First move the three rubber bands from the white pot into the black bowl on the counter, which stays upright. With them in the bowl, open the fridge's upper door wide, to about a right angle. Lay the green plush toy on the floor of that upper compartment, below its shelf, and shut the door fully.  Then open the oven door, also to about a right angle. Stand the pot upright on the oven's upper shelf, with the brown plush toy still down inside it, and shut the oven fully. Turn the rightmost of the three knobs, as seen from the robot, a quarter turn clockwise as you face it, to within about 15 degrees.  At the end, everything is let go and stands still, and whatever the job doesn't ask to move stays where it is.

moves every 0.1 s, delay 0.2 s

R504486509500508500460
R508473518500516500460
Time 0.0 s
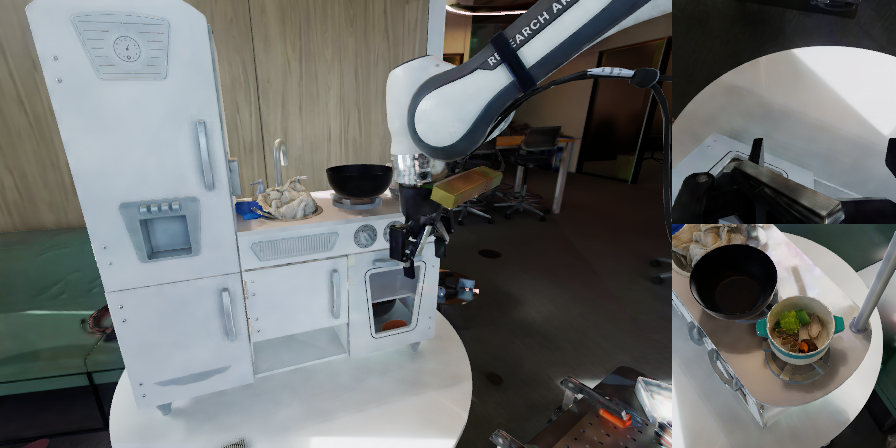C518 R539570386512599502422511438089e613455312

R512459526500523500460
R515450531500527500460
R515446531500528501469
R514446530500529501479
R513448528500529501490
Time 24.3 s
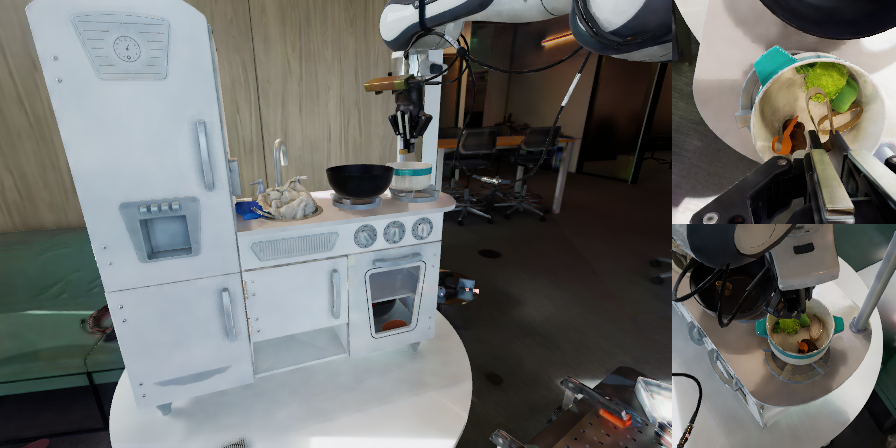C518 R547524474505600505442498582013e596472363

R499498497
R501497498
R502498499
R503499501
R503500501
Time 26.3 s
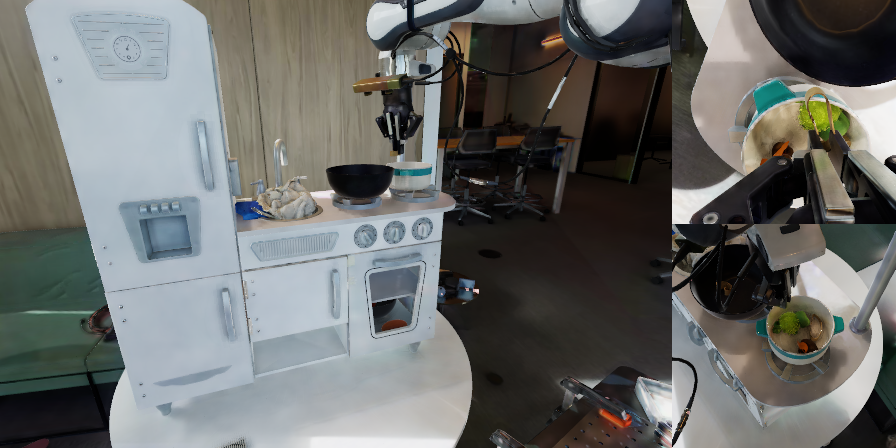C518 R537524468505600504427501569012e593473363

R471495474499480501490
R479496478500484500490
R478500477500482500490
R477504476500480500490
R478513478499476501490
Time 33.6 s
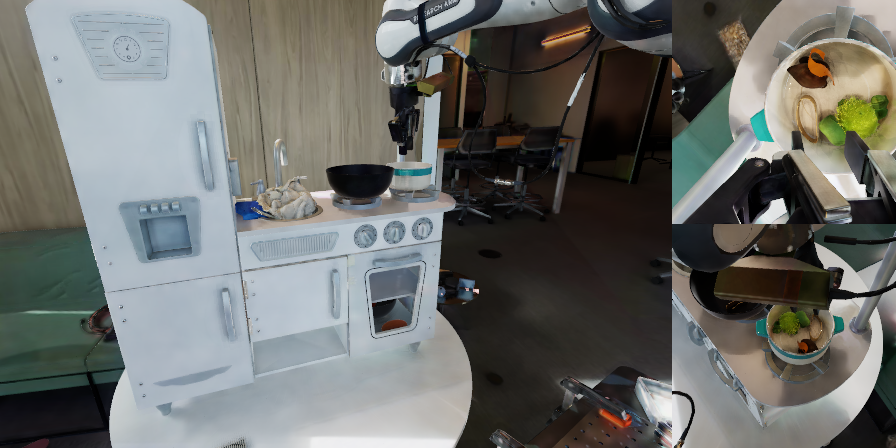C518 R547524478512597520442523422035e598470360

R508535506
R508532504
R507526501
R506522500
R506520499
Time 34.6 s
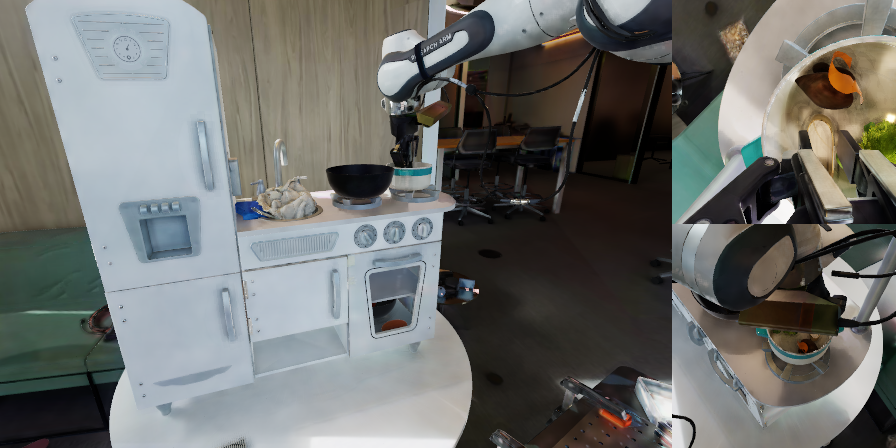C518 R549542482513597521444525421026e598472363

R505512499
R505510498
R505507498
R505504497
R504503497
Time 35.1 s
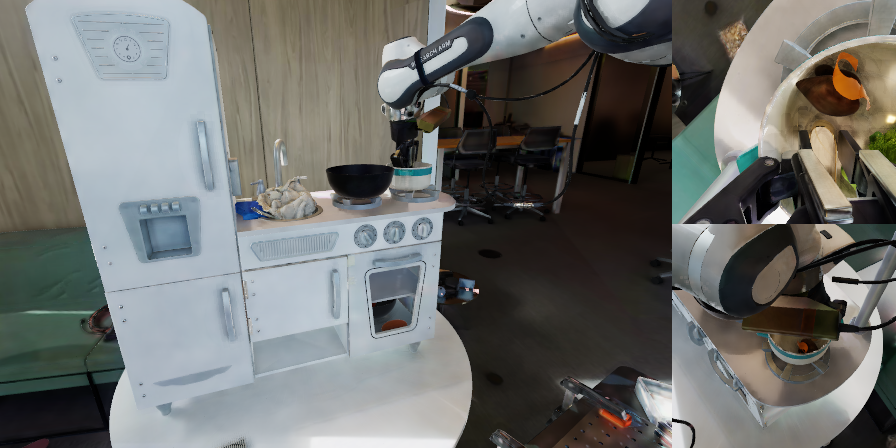C518 R549545483514597521444525421026e598472364

R504503497
R504503497
R504502496
R504502495
R503502494
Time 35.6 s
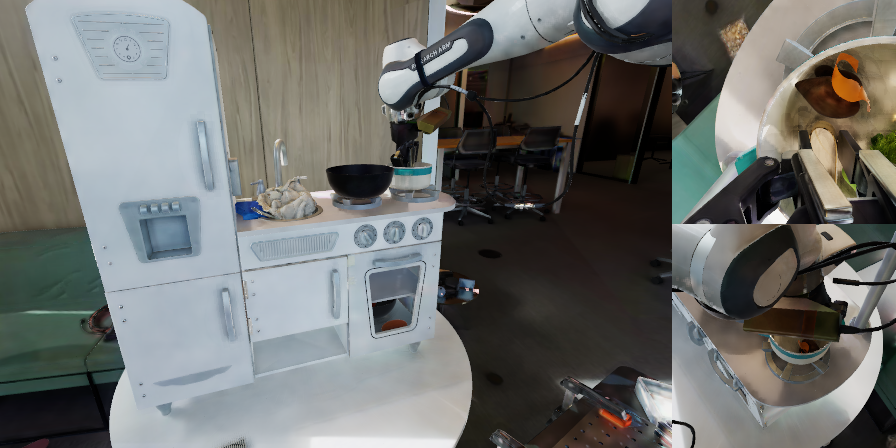C518 R549545483513597521444525421026e598472364

R502502494
R501502495
R500502497
R499502498
hold
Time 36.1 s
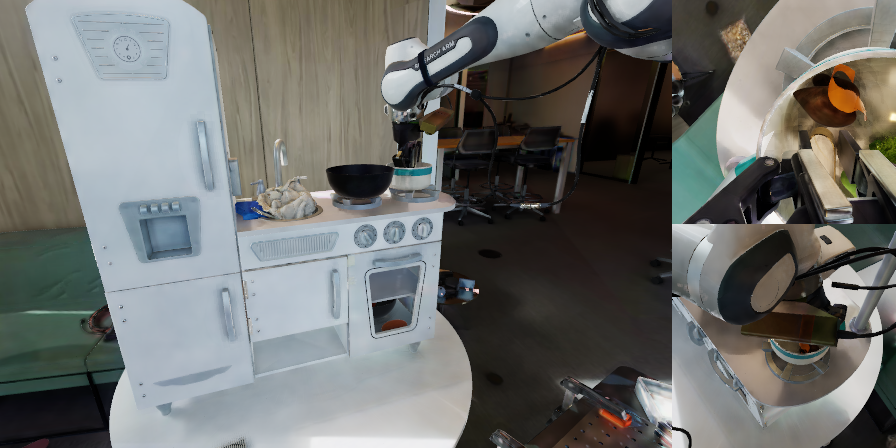C518 R551545482513597522443525422026e599471363

hold
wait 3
R499501500499499500489
R499501500499499500489
R499501500499499500491
R499501500499499500492
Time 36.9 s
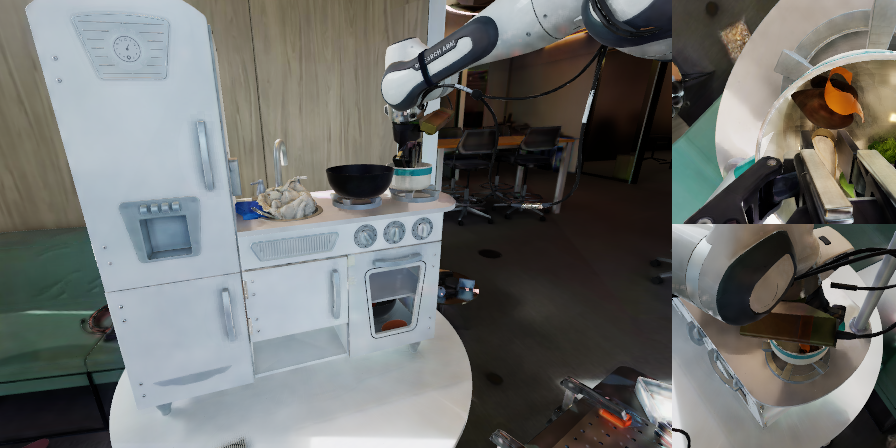C518 R551545482513597522443525422023e599471362

R499501500499499500493
R499501500499499500493
hold
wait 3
R496480496
R493458491
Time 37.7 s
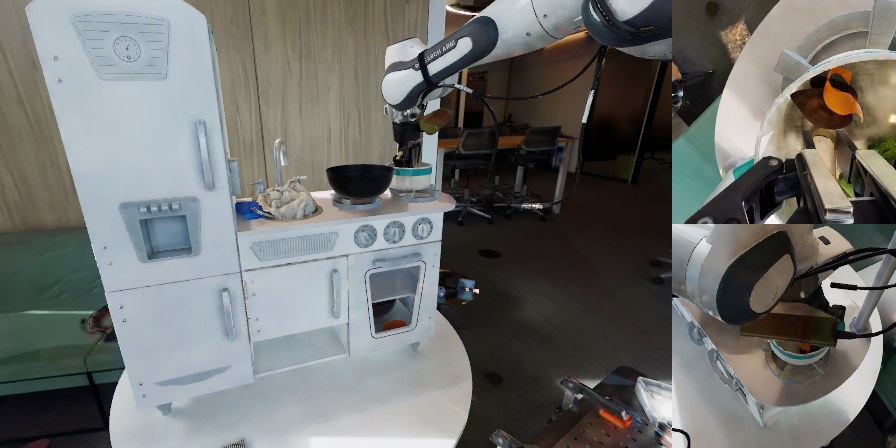C518 R551545482513597521444525421022e599471362

R490437489
R489421489
R492434493503501501490
R495454496503501501490
R498475500503501501490
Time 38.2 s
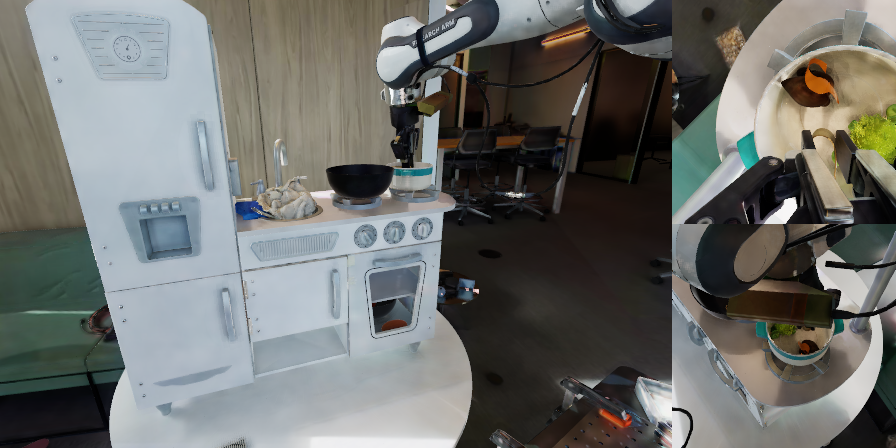C518 R548531477514597518444523421022e598470361

R500486503
R501489504
R501489504
R501489504
R501490503
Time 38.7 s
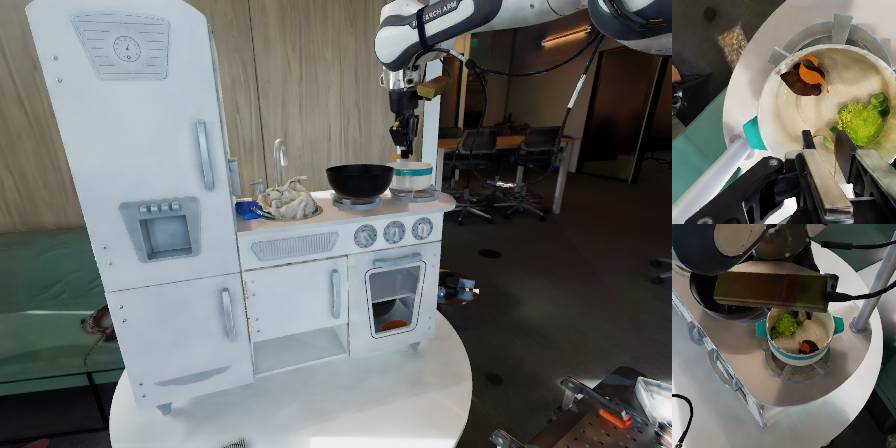C518 R547527477514597519444523421022e598470360

R500493502
R500496500
hold
hold
hold
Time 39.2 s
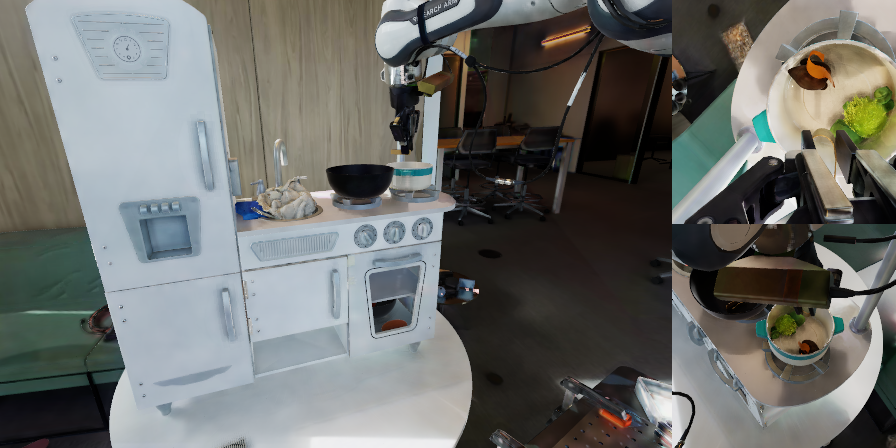C518 R547524478513597521443524422022e598470360

hold
hold
hold
hold
hold
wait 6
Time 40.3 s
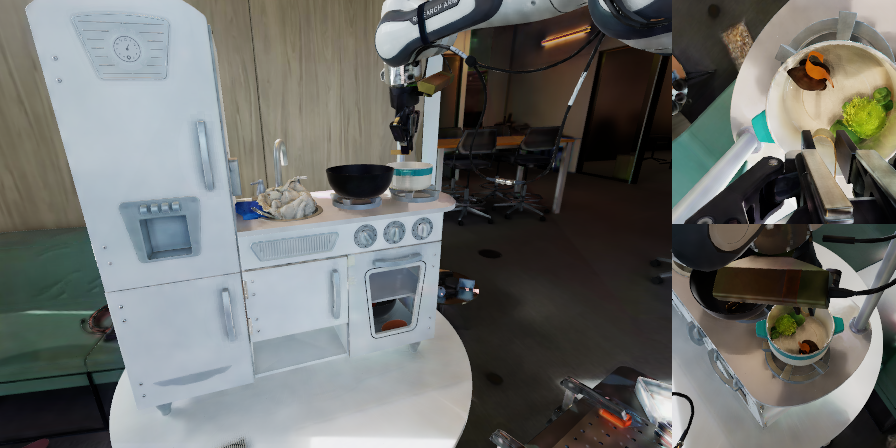C518 R547524477513597521443524422022e598469360

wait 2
R487500493499498500490
R474499485498497501490
R462497478497495501490
R467497480498496500490
R466496478497496500490
R466496477496496500490
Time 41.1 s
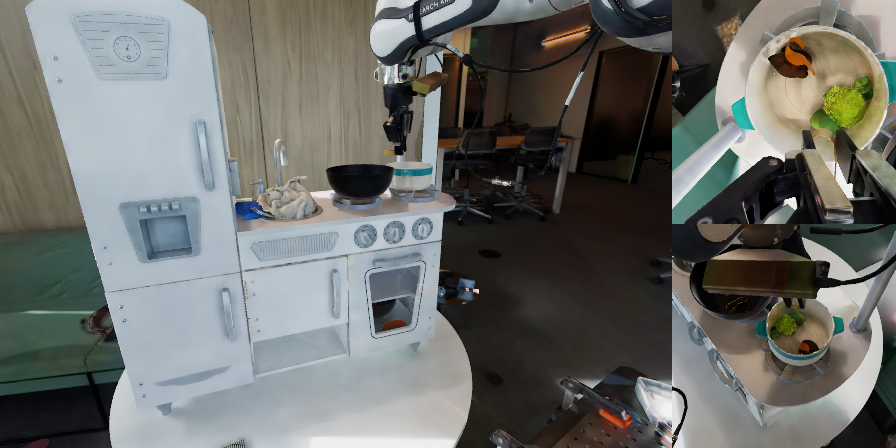C518 R539524473511597521446523419022e596469359

R463495475496496500490
R470495481496497500490
R468499481496497501490
R466504481495496501490
R461508480494495501490
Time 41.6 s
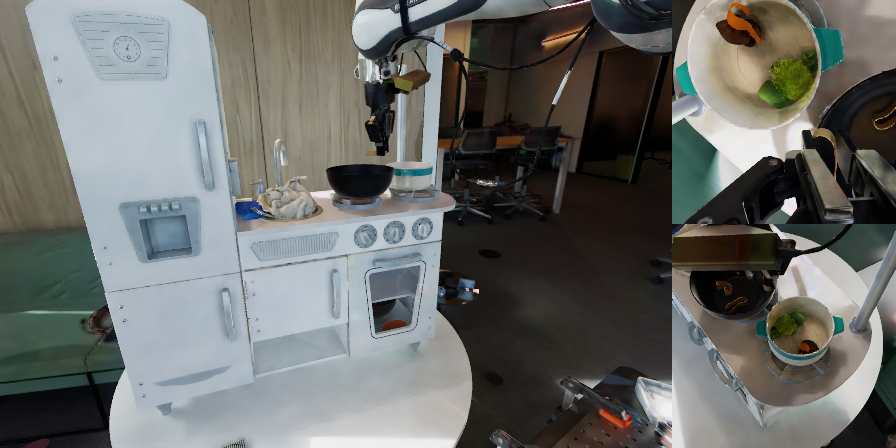C518 R528523466509598519450521416022e594469357

R469508485495496500490
R477520492495496501490
R485532497495496501490
R489543499495495501490
R492536501496495501490
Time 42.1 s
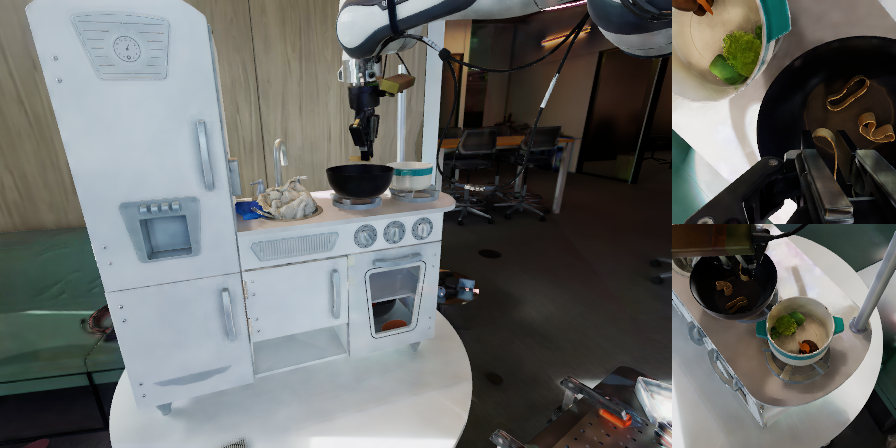C518 R518527458507599515455516412022e591470357

R494537502497495501490
R497537503498495502490
R498527503498496502490
R499517502498497501490
R498507502499497501514
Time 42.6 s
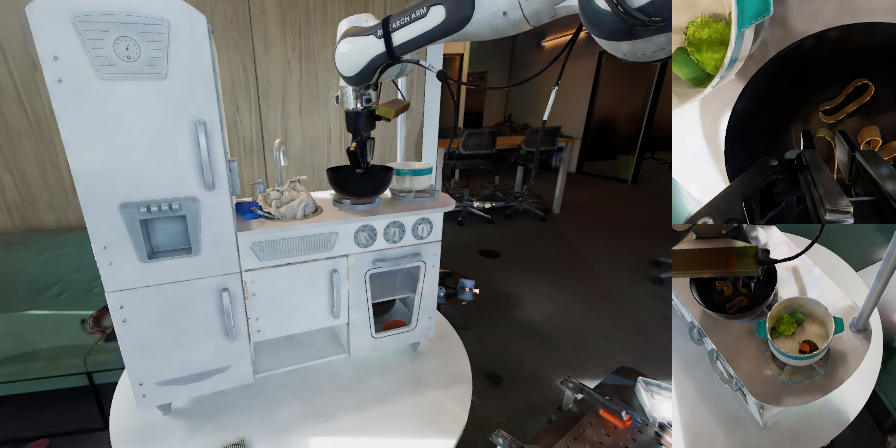C518 R516540458506599513458514410022e591471359

R496502502499497501512
R496501501499497501512
R497501501
R497501502
R498501502
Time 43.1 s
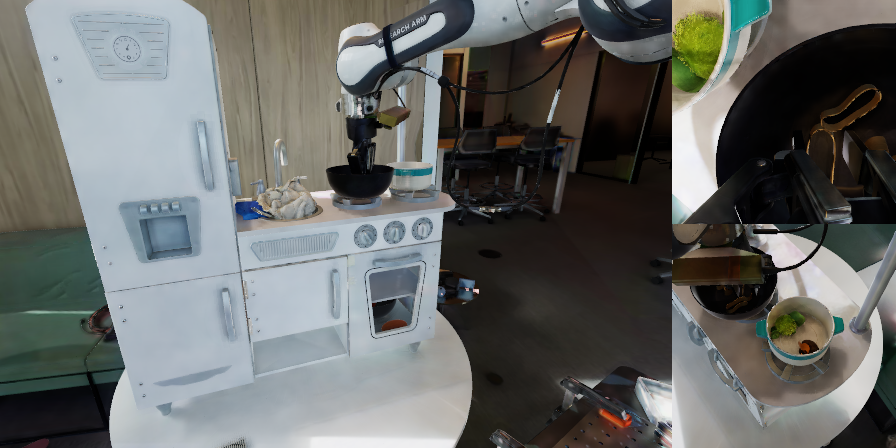C518 R516543458505599512459513410034e591471359

R498501502
R498501502
R498500502
R498499502
R498499502
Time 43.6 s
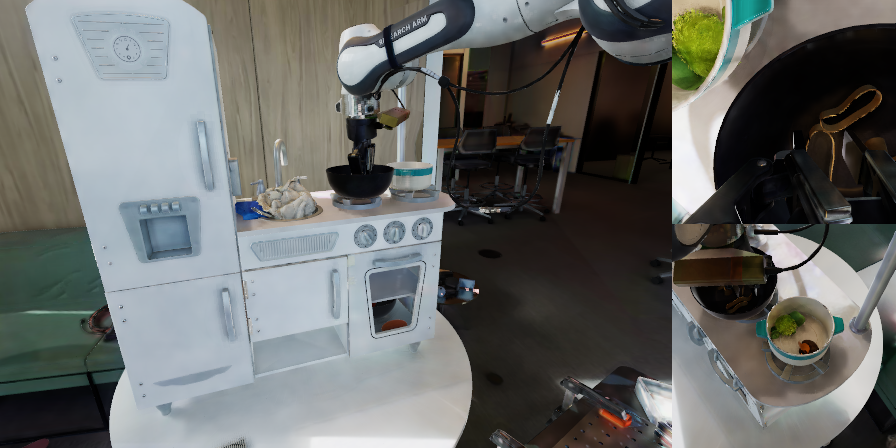C518 R516544458504599511460512409034e591471359

R499478501
R500457500
R500441490
R499434481
R497448467
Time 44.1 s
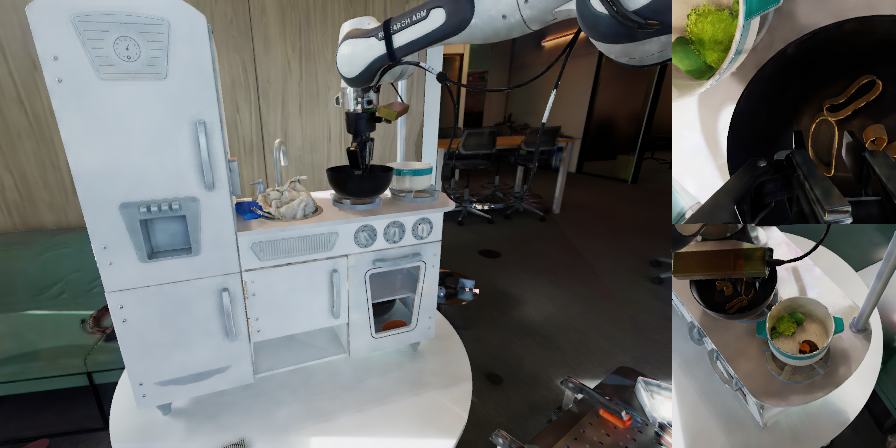C518 R515537459503599512460512409034e591471359

R497462456
R498475451
R500482448500502497500
R503486446500503497500
R506488447500503497500
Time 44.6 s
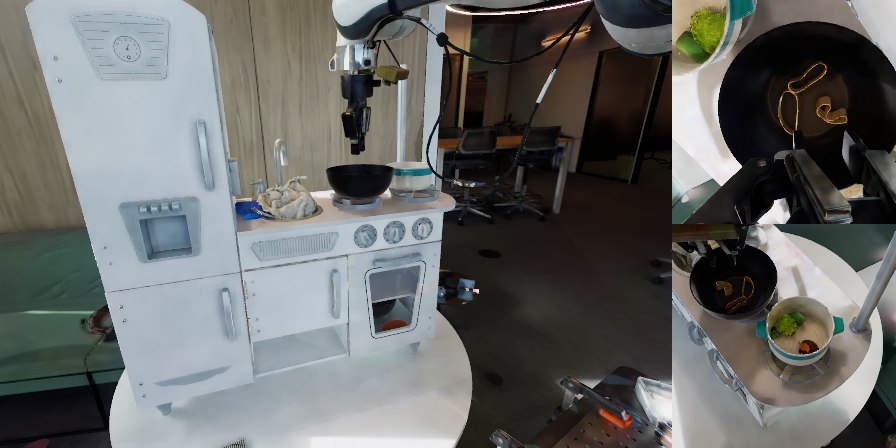C518 R511519448501599511462511408034e592468354

R509492457500503497500
R511494462500504496500
R512496467500504496500
R510497469500504497500
R509497472500504497500
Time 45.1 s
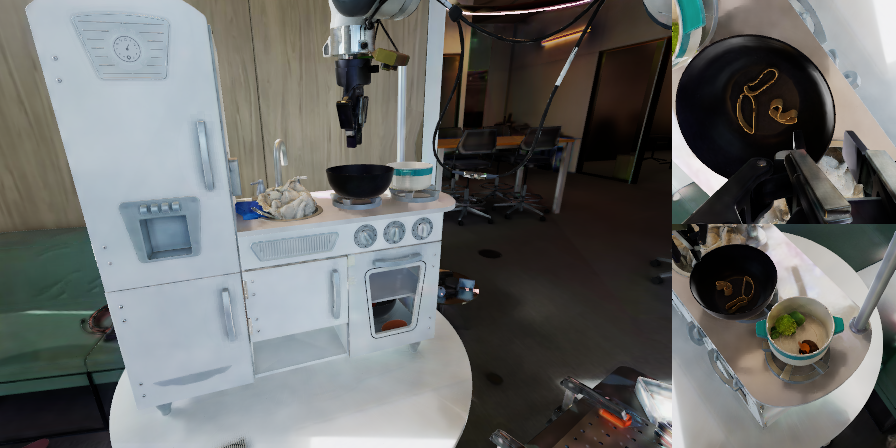C518 R509515436502599511463511408034e594464346

R510497474501504497500
R510497477501503497500
R510498478500503498500
R510498479500503498500
R510499480500504498500
